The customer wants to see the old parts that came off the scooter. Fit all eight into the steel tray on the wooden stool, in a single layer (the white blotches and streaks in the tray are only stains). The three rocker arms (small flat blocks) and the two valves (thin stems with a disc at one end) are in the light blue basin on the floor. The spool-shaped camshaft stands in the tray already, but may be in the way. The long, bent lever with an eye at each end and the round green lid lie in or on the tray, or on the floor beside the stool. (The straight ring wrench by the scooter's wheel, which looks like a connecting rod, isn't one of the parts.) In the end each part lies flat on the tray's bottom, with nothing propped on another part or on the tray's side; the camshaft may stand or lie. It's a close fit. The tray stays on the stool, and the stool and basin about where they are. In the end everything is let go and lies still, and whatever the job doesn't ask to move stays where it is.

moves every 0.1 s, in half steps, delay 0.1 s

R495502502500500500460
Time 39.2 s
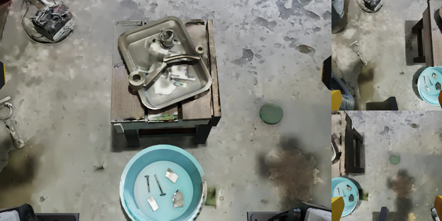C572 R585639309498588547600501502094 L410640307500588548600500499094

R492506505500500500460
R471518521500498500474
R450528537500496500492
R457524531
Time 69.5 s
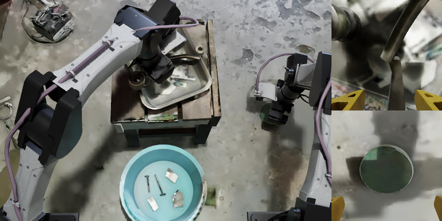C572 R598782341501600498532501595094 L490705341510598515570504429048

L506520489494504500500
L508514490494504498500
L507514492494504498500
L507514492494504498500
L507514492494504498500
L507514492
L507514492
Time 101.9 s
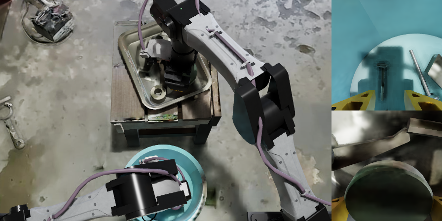C572 R511708341502600498522502598081 L485786276486590541598508517027

R501494503 L488518504502506505500
R501494503 L498514506503504503500
R501494503 L501510504
R501494503 L499510504
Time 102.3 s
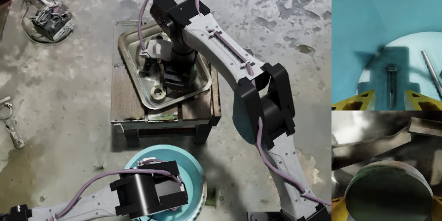C572 R511708340503600497522502598081 L483790276484589542598510516027

R501494503 L495512502
R501494503 L495512502
R501494503 L496508501
R501494503
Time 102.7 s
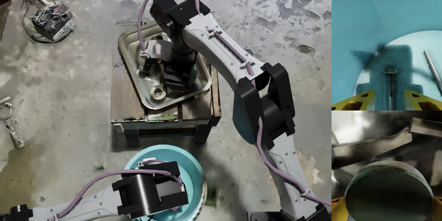C572 R511708340503600497520502598081 L483792276484589542598511516027

R501494503
R501496503
R501494503
R501496503
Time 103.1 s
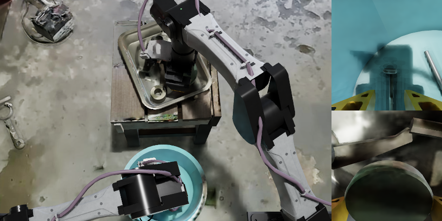C572 R511708340503600497519502598081 L483792276484589543598511516027

R501496503
R501496503
R501494503
R501494503
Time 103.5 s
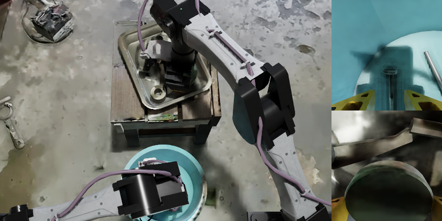C572 R511708340503600497519502598081 L483792277484589543598511515027

R501496503
R501496503
R501496503
R501496503
R501496503
R499494502
R500496500
R499496502
R501496503
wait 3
R502502501 L498508499
R501506503 L500516500
R502508501 L500516500
R503512499 L502518501
R503516497 L510518502
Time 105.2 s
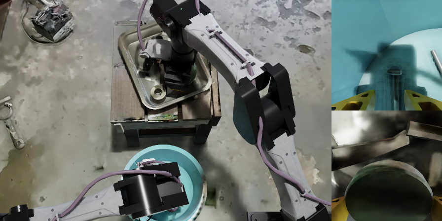C572 R510708341502600499519501598081 L482794276482589543598512514027

R503516497 L512520502
R504518495 L509520503
R503518497 L508520503
R503514497 L508514503
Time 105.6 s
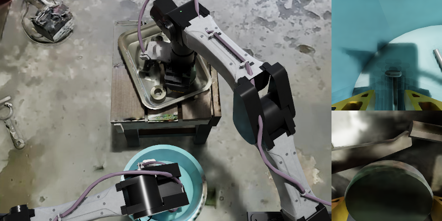C572 R510711341502600499519501598081 L482797276483589543598512514027

R503510497 L508508503
R503508497 L509504503
R503504497 L509502503
R503504499 L508502503
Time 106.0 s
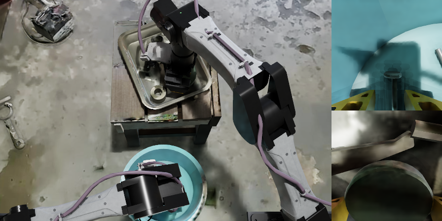C572 R510711341502600498519501598081 L482798276483589543598512514027

R503504499 L504502501
R503504499 L504502501
R503504499 L504502501
R503504499 L504502501
R503504499 L504502501
R503504499
R503504499
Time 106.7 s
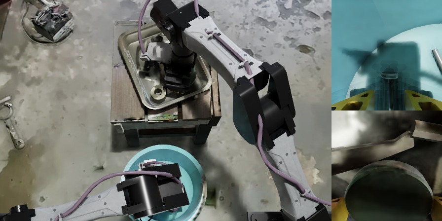C572 R510711341502600498519501598081 L483798276483589543598511514027

R503504499
R503504499
R503504499
R503504499
R503504499
R503504499
R503504499
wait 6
R501504498
R501506498
R500506500 L500500500500502500474
L500500500500502500474
L500500500500502500492
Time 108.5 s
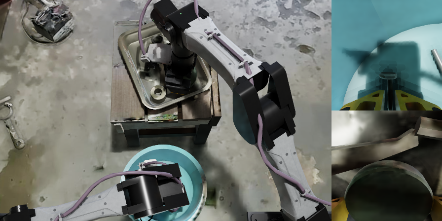C572 R511712340502600498519502598081 L483798276484589543598511514006

hold
hold
hold
R499500502500500500514 L496500499
R500502500500500500512 L496500499
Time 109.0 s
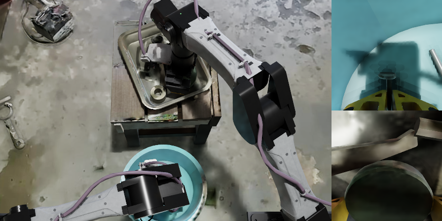C572 R511712340502600498519502598081 L483798277484589543598511514004

R499502502500500500510 L496500499
L496500499
L496500499
L496500499
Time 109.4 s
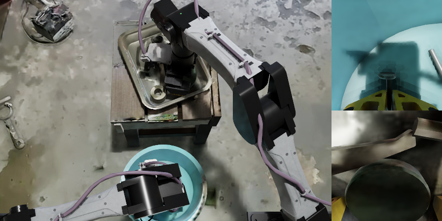C572 R511712341502600498519501598091 L483798277484589543599511513004

L496500499
L496500499
R499490502501500503500 L496482499
R496476505505500504500 L496466499
R496468505507500505500 L500436500
R495460507509500505500 L521408506
R495450509511500506500 L538392512502500490497
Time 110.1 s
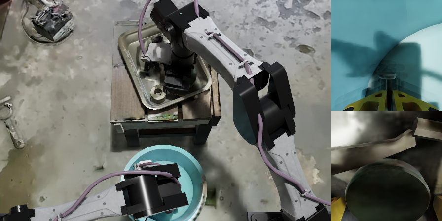C572 R511712341502600499519501598091 L478795275481589542598515513004

R495444509510500508500 L538390512502502490497
R495444509510500508500 L524394511500504494497
R495442509510500508500 L517398511498506495497
R495448507511500506500 L516420508498506495497
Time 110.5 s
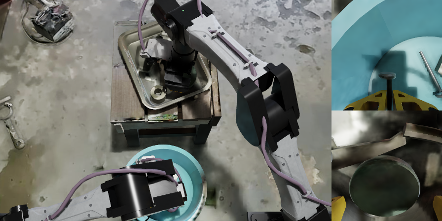C572 R510707342500600502519498598091 L482779276484589543599512511004

R497420508509500505500 L519402513496514494497
R501392504 L513378517491522497497
R530380494505500504500 L516352525489530494497
R559394483505500504500 L528344527489534490497
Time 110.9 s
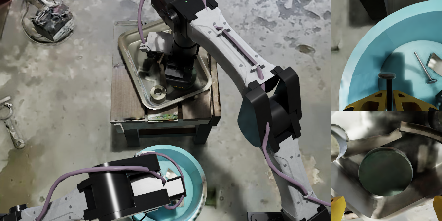C572 R511696341499600503519497598091 L481763278487590542599513504004

R584430469 L522366521490534492497
R588456462 L514390514491532495497
R584478456496498499500 L507406509491530497497
R558490468 L505430504492522497497
